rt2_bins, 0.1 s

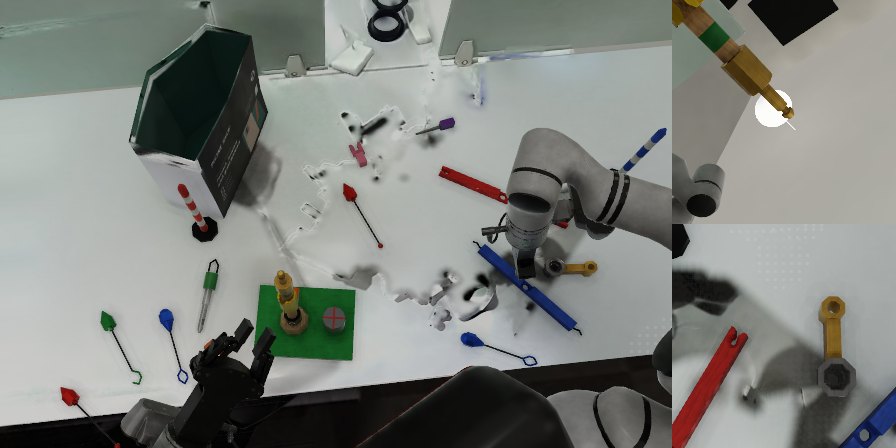R 204 -361 76, -12 -17 -98, -86 51 2, 28. L 278 52 341, 30 -86 40, 57 50 65, 25. Camera 124 49 1017, 30 -20 -93, -57 -82 0

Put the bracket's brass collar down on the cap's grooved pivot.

0 127 125 126 127 129 127 146 128 128 128 128 128 128 153
